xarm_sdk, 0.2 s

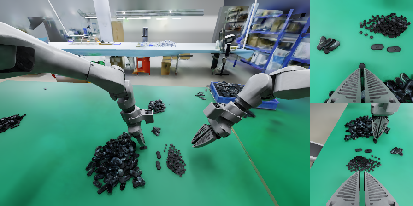R 263 -157 129, -3 54 -84, 100 8 2, 12. L 335 91 40, 3 -19 -98, -99 -11 -1, 7. Base. Camera -117 23 593, 84 1 -54, 1 -100 0
right.set_servo_cartesian([262.6, -157.4, 128.8, 178.7, -33.0, 95.3])
right.set_gripper_position(85)
left.set_servo_cartesian([334.9, 91.2, 39.8, -179.7, -11.1, -83.7])
left.set_gripper_position(48)
base.move(0.0, 0.0, 0.0)

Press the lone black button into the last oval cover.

right.set_servo_cartesian([262.4, -157.2, 128.9, 178.8, -33.0, 95.4])
right.set_gripper_position(98)
left.set_servo_cartesian([334.8, 89.7, 34.2, -179.7, -11.0, -83.7])
left.set_gripper_position(34)
